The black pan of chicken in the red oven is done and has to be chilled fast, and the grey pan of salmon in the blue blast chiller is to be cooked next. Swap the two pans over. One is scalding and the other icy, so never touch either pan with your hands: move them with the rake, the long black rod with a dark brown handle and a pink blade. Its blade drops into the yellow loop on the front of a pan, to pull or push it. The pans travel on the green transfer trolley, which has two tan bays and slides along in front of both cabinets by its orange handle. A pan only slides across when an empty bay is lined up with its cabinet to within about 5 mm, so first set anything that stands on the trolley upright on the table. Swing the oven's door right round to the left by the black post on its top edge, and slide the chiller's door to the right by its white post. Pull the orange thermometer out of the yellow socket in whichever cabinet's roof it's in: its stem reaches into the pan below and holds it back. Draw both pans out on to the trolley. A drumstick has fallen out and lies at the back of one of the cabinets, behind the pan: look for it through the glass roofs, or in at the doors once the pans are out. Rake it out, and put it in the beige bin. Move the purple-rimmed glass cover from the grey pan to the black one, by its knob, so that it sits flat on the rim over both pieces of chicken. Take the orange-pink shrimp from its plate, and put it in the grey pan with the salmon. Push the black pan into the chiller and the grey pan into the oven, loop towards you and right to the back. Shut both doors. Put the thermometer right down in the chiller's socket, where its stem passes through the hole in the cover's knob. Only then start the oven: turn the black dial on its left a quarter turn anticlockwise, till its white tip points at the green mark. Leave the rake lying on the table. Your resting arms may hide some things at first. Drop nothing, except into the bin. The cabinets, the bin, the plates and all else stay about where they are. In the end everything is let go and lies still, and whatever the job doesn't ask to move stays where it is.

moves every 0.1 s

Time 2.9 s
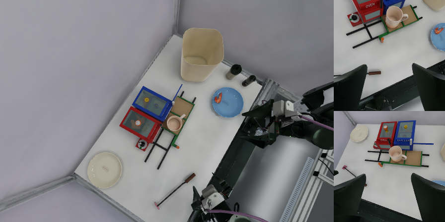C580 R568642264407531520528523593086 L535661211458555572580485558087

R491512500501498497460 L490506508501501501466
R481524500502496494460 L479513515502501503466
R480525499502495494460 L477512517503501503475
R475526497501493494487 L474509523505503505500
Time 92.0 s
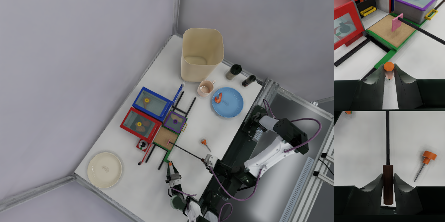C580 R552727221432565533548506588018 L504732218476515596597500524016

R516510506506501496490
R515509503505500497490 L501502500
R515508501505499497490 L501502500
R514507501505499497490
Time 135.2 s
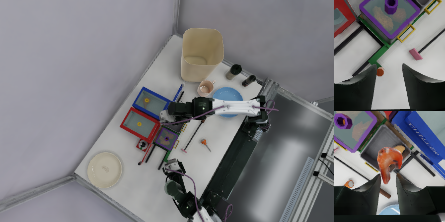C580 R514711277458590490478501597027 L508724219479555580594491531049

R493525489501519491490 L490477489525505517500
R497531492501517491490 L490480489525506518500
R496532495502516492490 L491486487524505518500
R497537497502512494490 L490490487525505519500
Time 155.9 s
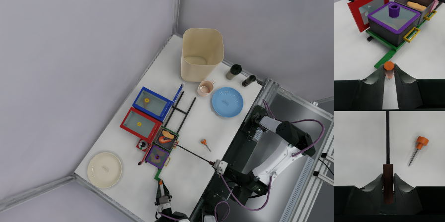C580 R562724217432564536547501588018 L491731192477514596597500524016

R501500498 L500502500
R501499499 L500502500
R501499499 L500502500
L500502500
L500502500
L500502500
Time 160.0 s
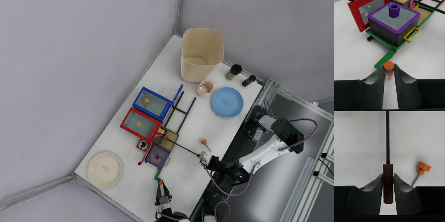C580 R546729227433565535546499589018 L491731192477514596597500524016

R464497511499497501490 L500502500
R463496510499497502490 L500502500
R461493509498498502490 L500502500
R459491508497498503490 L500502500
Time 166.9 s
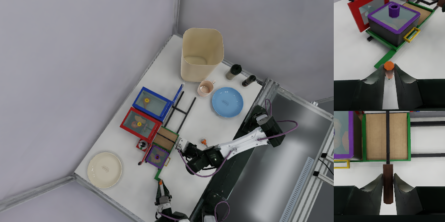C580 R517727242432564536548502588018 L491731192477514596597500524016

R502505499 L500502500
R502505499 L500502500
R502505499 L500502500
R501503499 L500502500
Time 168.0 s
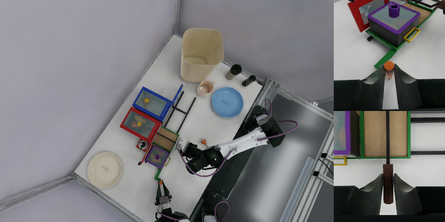C580 R519728242433566535547500588018 L491731192477514596597500524016

R497499499 L500502500
R498500500 L500502500
R499500500 L500502500
L500502500
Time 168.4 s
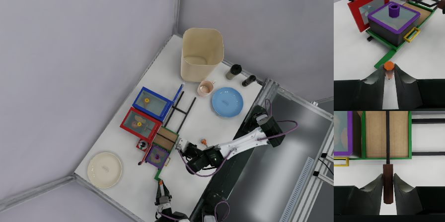C580 R518728242433565535547501588018 L491731192477514596597500524016

L500502500
L500502500
R499496500500500501490 L500502500
R499490500500500502490 L500502500
R499486500499500503490 L500502500
R499481500499500504490 L500502500
R499481500499500504490 L500502500
R499482500499500504490 L500502500
R499482500499500504490 L500502500
R499482500499500504490 L500502500
R499482500499500504490 L500502500
R499482500499500504490 L500502500
R499482500499500503490 L500502500
R499485500499500503490 L500502500
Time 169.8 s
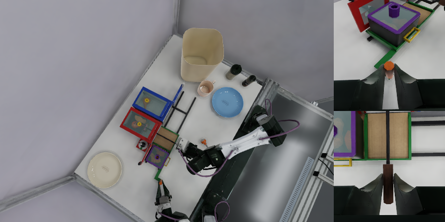C580 R518725242431564534547504588018 L491731192477514596597500524016

R499491500 L500502500
R500497500 L500502500
L500502500
R500502500 L500502500
L500502500
R500502500 L500502500
L500502500
L500502500
L500502500
L500502500
L500502500
L500502500
R506503498500501500490 L500502500
R512504495500502500490 L500502500
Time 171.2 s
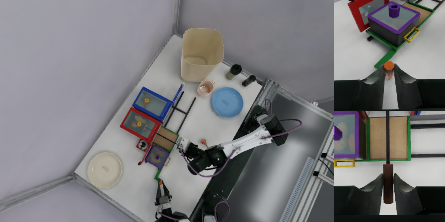C580 R518723242430563534547505588018 L491731192477514596597500524016

R520508492501502498490 L500502500
R527511492501502496490 L500502500
R533513492501503494490 L500502500
R535512494501503494490 L500502500
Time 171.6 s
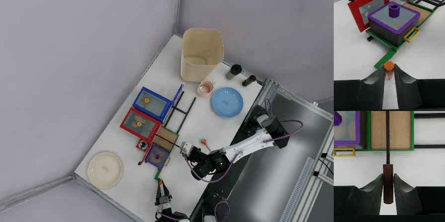C580 R524726237432564534547502588018 L491731192477514596597500524016

R541507492501504496490 L500502500
R546504491501504497490 L500502500
R550496491502504497490 L500502500
R550489492502503497490 L500502500
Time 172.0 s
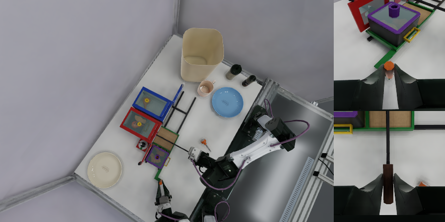C580 R534727231433566535546500589018 L491731192477514596597500524016

R539490499502504498490 L500502500
R537484508502503498490 L500502500
R536480514503503498490 L500502500
R533482517503503498490
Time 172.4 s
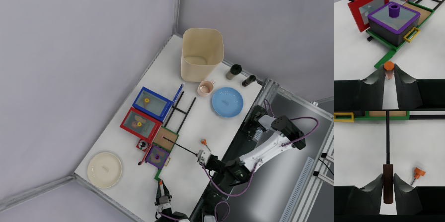C580 R544719228433566534546501589018 L491731192477514596597500524016

R535479520502502499490 L506502509
R537481526501501500490 L511503518
R532489526 L511503519
R531495531 L514502525
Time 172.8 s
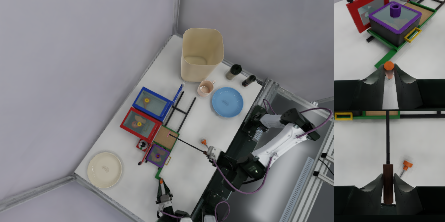C580 R553711233432565533546504589018 L492732194474515596597500526016

R530502535502500499490 L516502528
R532511538503500498490 L516502530
R531511541 L518502532
R526508539500499501490 L518502533
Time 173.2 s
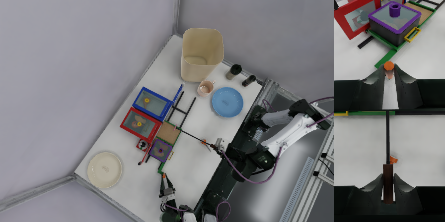C580 R563712242431565532545503589018 L496732202475515596597500525016

R521510534 L516502529
R510520532500500500490 L517502532501500499500
R499527525499500500490 L518502533
R496529518 L514502526
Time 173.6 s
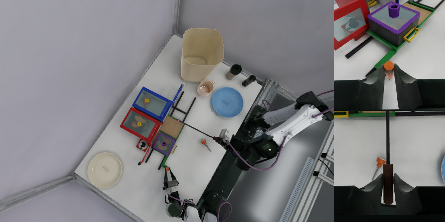C580 R566713251429563532545505589018 L500732210477514596597500524017

R498529515500500497490 L513502524
R500523510500500497490 L511502520
R502523511500501496490 L512503521
R505524512500501495490 L511502520
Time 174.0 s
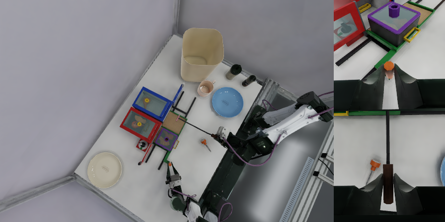C580 R565719255430563535546502589018 L504732218476514596597501524017

R504519510500501496490 L509502516
R504516506500500496490 L507503513
R504513504499499496490 L506503512
R504512503499499496490 L507503512
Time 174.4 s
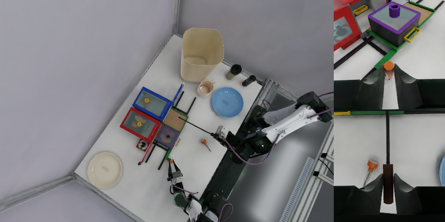C580 R565721256431563535547502588018 L506732221476514596597501525017

R504512504499500496490 L506503512
R505512504499500496490 L507503512
R504511504499500497490 L505503509
R503507502 L504503507
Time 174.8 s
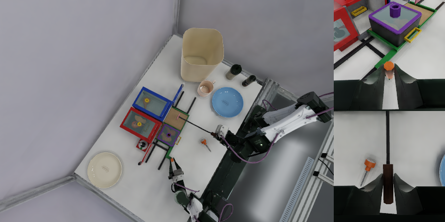C580 R566724257433565535547501588018 L507732223474514596597501526017

R501503500 L503503506
L505503506499502498500
L505503506499502498500
L504503506499502498500
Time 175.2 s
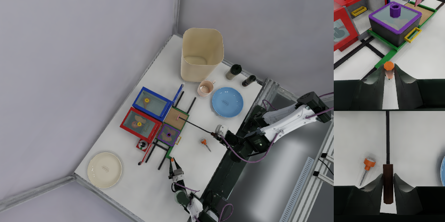C580 R567724257433566534546501589018 L507732223474514596597501526017

L504503505499502498500
L504503505499502498500
L505503506499502498500
L505503506499502498500
L505503506499502498500
L504503505499502498500
L504503505499502498500
L504503505499502498500
R486498503501498500490 L505503506499502498500
R472496506501495501490 L505503506499502498500
R461496512500496501490 L505503506499502498500
R456497512500496501490 L504503505499502498500
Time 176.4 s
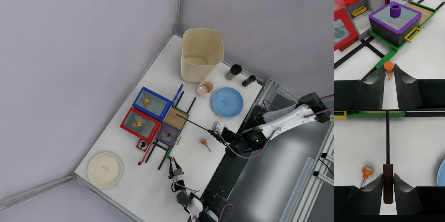C580 R561724262433565535547500588018 L507732223474514596597501526017

R454497510500496500490 L504503505499502498500
R453495509499495501490 L504503505499502498500
R453494510499495501490 L505503506499502498500
R453494511498496501490 L505503506499502498500
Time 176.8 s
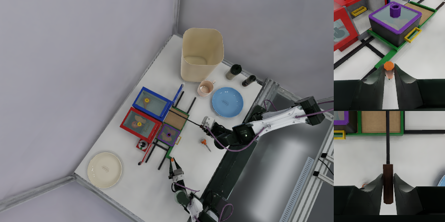C580 R550723269434566536547499588018 L507732223474514596597501526017

R453494511499496501490 L505503506499502498500
R454495510498496501490 L504503505499502498500
R465496504498496502490 L504503505499502498500
R469497503498496502490 L504503505499502498500
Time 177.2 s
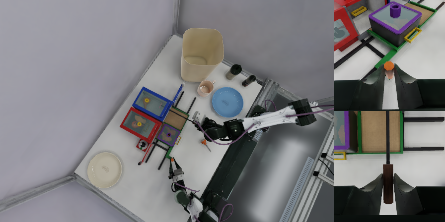C580 R539723274434566536547499588018 L507732223474514596597501526017

R472497502498496502490 L505503506499502498500
R470496502498497502490 L505503506499502498500
R471496503498498502490 L505503506499502498500
R478496499498498502490 L504503505499502498500
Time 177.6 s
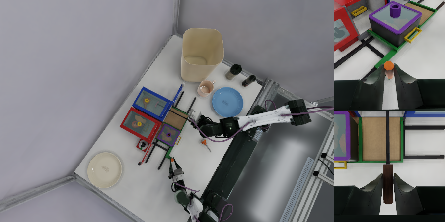C580 R534722277434566536547499588018 L507732223474514596597501526017

R481497498498498502490 L504503505499502498500
R482497499498498502490 L504503505499502498500
R481497500 L505503506499502498500
R481498501498499502490 L505503506499502498500
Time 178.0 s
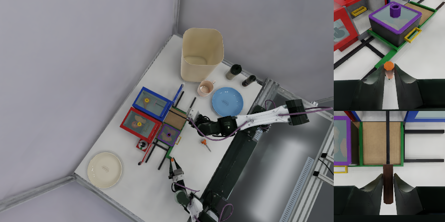C580 R532722278434566536547499588018 L507732223474514596597501526017

R481498500 L505503506499502498500
R481498499498500502490 L504503505499502498500
R483498498498499503490 L504503505499502498500
R486498497498499502490 L504503505499502498500
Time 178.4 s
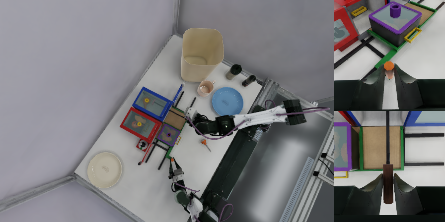C580 R529722279434566536547499588018 L507732223474514596597501526017

R489499496 L505503506499502498500
R489498496 L505503506499502498500
R489498496 L505503506499502498500
R490499496 L504503505499502498500
R491500496 L504503505499502498500
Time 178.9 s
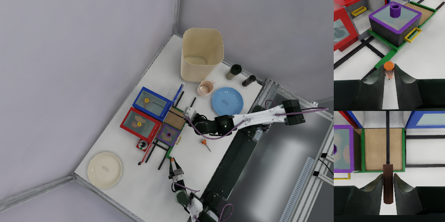C580 R528722279434566535547500588018 L507732223474514596597501526017

R495500497 L504503505499502498500
R496499498 L505503506499502498500
R497498499 L505503506499502498500
R498498500 L505503506499502498500
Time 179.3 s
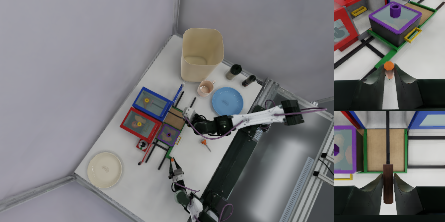C580 R527722278433566534546501589018 L507732223474514596597501526017

L504503505499502498500
L504503505499502498500
L504503505499502498500
R494500504 L505503506499502498500
R488500507501499500490 L505503506499502498500
R482500510 L505503506499502498500
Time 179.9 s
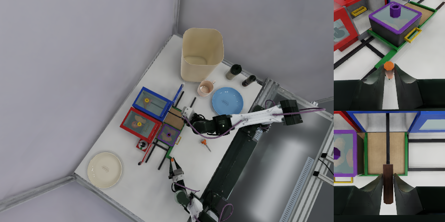C580 R524721279433565535547501589018 L507732223474514596597501526017

R480501511 L504503505499502498500
R480500510 L504503505499502498500
R480500509 L504503505499502498500
R480499509 L505503506499502498500
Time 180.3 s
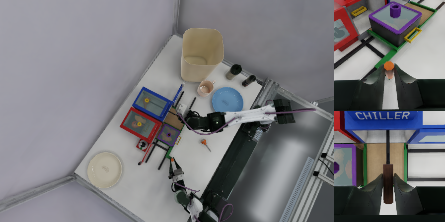C580 R519722283433565535547501588018 L507732223474514596597501526017

R481500509 L505503506499502498500
R481499509 L505503506499502498500
R482500509500500500490 L504503505499502498500
R488499506 L504503505499502498500
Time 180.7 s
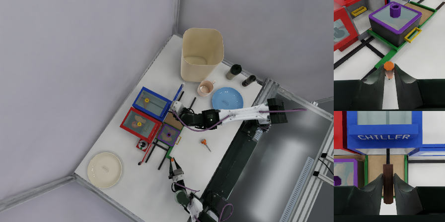C580 R511721286432564535547501588018 L507732223474514596597501526017

R494500502 L504503505499502498500
R498506499500499500490 L505503506499502498500
R499510498 L505503506499502498500
R499511498499499501490 L505503506499502498500
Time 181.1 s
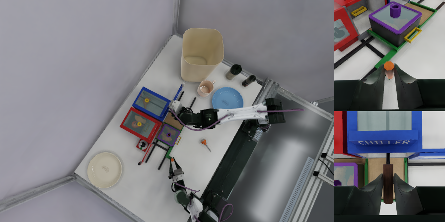C580 R510721287432564535547501588018 L507732223474514596597501526017

R500515498 L504503505499502498500
R501517498500499500490 L504503505499502498500
R502518499 L504503505499502498500
R505518499500500497490 L505503506499502498500
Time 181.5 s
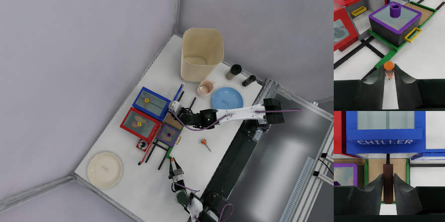C580 R509723287431563535546502589018 L507732223474514596597501526017

R506518499500500497490 L505503506499502498500
R506518499500500497490 L505503506499502498500
R506516500 L504503505499502498500
R506514499 L504503505499502498500
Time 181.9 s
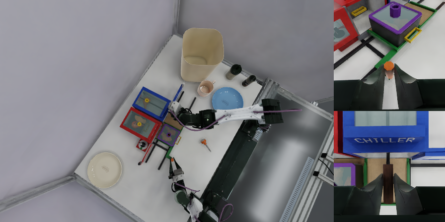C580 R509725287431564535546502589018 L507732223474514596597501526017

R506512499 L504503505499502498500
R506511499 L505503506499502498500
R507511499 L505503506499502498500
R506510500 L505503506499502498500
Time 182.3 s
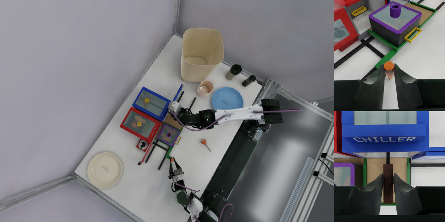C580 R509726287431564535546502589018 L507732223474514596597501526017

R506509500 L504503505499502498500
R503505499 L504503505499502498500
R502502499 L504503505499502498500
L505503506499502498500
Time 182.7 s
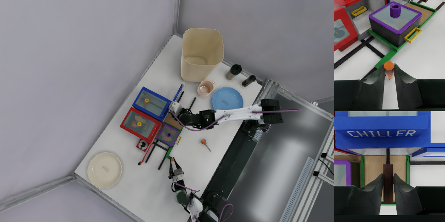C580 R510728287432565535547501589018 L507732223474514596597501526017

L505503506499502498500
L505503506499502498500
L504503505499502498500
L504503505499502498500
R507497496 L504503505499502498500
R513495494500501501490 L505503506499502498500
R522494489 L505503506499502498500
R526486487500502503490 L505503506499502498500
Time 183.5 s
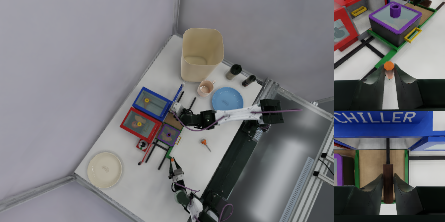C580 R515732287434567535547500588018 L507732223474514596597501526017

R530481482500502503490 L504503505499502498500
R531481480500502503490 L504503505499502498500
R532482481500503503490 L504503505499502498500
R534485483500504503490 L505503506499502498500
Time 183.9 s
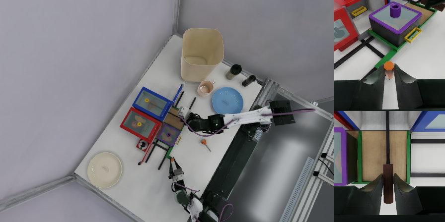C580 R523731281434567534546500589018 L507732223474514596597501526017

R535486485501504503490 L505503505499502498500
R535487485501504502490 L505503505499502498500
R535488486501504502490 L504503505499502498500
R535488486501504502490 L505503505499502498500
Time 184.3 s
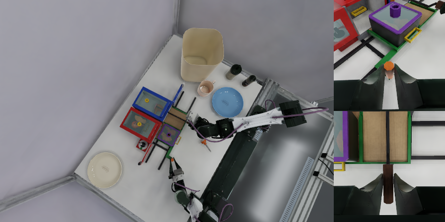C580 R534730274434567534546501589018 L507732223474514596597501526017

R537490486501504502490 L505503505499502498500
R537490487501504501490 L505503506499502498500
R536491487501504501490 L505503505499502498500
R535491488502505501490 L505503505499502498500
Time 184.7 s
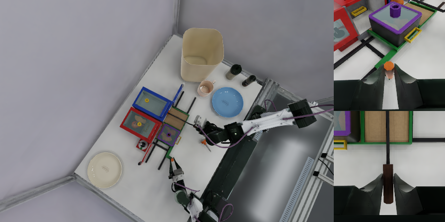C580 R544729268433567533546502589018 L507732223474514596597501526017

R535493490502505501490 L504503505499502498500
R534494491502505501490 L505503505499502498500
R534494493502505501490 L505503505499502498500
R533494493503505501490 L505503505499502498500
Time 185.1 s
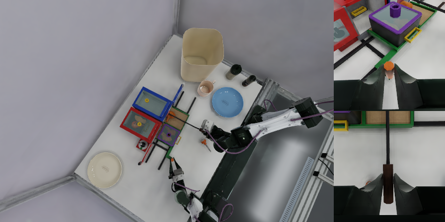C580 R552729263433567533546502589018 L507732223474514596597501526017

R530494491503503501490 L505503505499502498500
R527494490503501501490 L505503505499502498500
R520494497503501500490 L505503505499502498500
R514494504503502500490 L505503505499502498500
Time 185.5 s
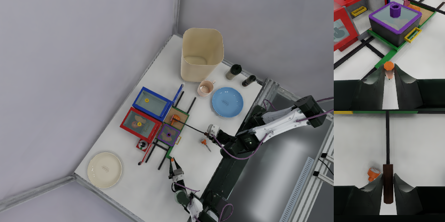C580 R558729257432567531544503590018 L507732223474514596597501526017

R508490511504503499490 L505503505499502498500
R505487515505504498490 L505503505499502498500
R506477516506504497490 L505503505499502498500
R507466513505503498490 L505503505499502498500
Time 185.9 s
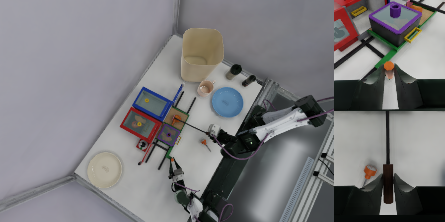C580 R560728258435569533544499590018 L507732223474514596597501526017

R504454511504503500490 L505503505499502498500
R504449510503503502490 L505503505499502498500
R501452508502503503490 L505503505499502498500
R499458507502503504490 L505503505499502498500
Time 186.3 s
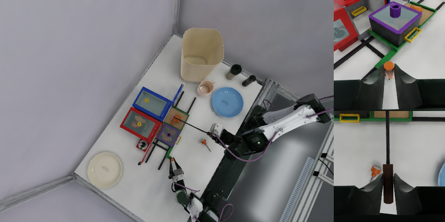C580 R559717258433567532544502590018 L507732223474514596597501526017

R500471508503503503490 L505503505499502498500
R502481509503503502490 L505503505499502498500
R503486510503503501490 L505503505499502498500
R503486509503503501490 L505503505499502498500
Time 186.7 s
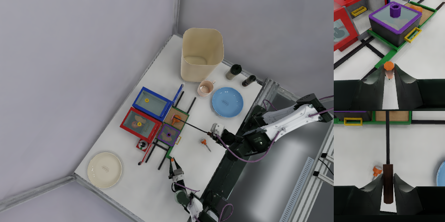C580 R559714257433567532544502590018 L507732223474514596597501526017

R502486509503503502490 L505503505499502498500
R501485508502503502490 L505503505499502498500
R500487507502502503490 L505503505499502498500
R501490506501502502490 L505503505499502498500
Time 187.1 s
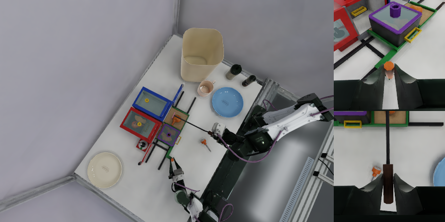C580 R559711258433566533545501589018 L507732223474514596597501526017

R501495505 L505503505499502498500
R500499503 L505503505499502498500
L505503505499502498500
R499502499 L505503505499502498500
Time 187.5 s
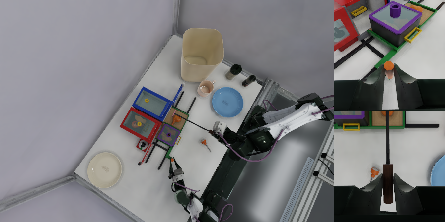C580 R559710260433565535546501589018 L507732223474514596597501526017

R499502499 L505503505499502498500
R499502498 L504503505499502498500
R499502499 L505503505499502498500
R499502499 L505503505499502498500
R499502499 L505503505499502498500
R499502499 L505503505499502498500
R499501498 L505503505499502498500
R514500498500503498490 L509502513499502498500
R530499497501506496490 L513502521500502497500
R534498497501507496490 L513502522500502497500
R537492489500505498490 L514502527500502497500
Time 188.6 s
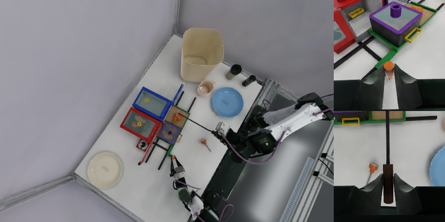C580 R565710258436567537550500586018 L509732227473514595596501527017

R537486483498504502490 L515502528500502497500
R534483482498503504490 L516502529499503497500
R534495481498502504490 L516502531499502497500
R533510484499501503490 L517502531499502497500
